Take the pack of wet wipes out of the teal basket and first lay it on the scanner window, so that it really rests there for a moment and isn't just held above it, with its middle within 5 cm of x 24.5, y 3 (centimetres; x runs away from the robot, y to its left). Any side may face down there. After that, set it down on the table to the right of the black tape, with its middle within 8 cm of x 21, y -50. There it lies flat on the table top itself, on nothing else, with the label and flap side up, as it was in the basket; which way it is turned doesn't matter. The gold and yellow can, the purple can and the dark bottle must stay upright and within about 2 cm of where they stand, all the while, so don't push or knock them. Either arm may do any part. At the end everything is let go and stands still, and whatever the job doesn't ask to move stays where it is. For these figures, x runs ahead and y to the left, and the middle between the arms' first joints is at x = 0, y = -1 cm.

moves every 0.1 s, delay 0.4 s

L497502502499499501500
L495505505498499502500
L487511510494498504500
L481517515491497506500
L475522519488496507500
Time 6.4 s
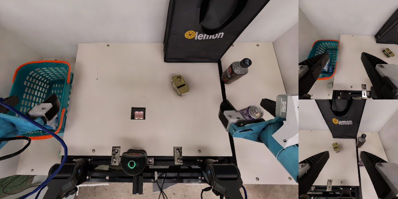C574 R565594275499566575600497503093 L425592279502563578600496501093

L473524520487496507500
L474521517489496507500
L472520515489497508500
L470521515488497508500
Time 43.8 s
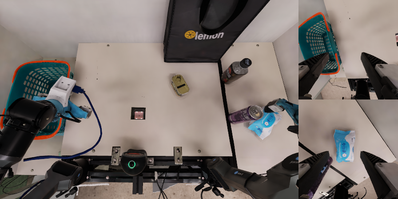C574 R633646272509599508572499431092 L426636284484593532593526472091

R500492499
R500492499
R500492499
R500494499
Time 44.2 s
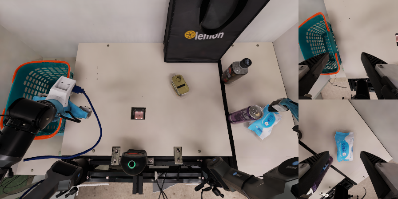C574 R633643272512599510572498431092 L426636284484593532593526472091

R500496500
hold
hold
hold
hold
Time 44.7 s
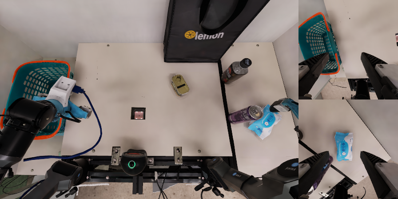C574 R634641272513599511572498431092 L426636284484593532593526472091

hold
hold
hold
hold
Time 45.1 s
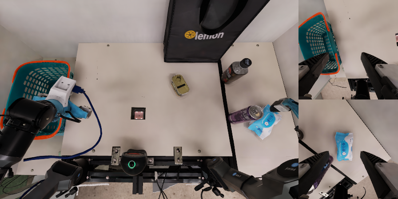C574 R633641272513599511572498431092 L426636284484593532593526472091

hold
hold
hold
hold
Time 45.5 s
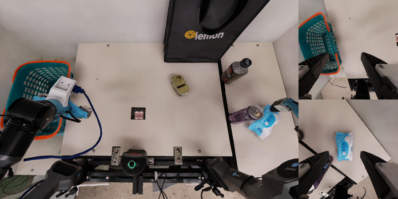C574 R633641272513599511572498431092 L426636284484593532593526472091

hold
hold
hold
hold
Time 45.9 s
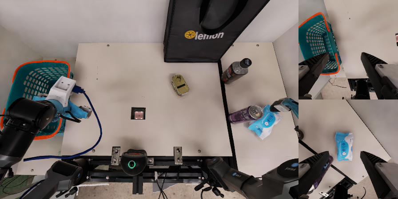C574 R633641272513599511572498431092 L426636284484593532593526472091

done
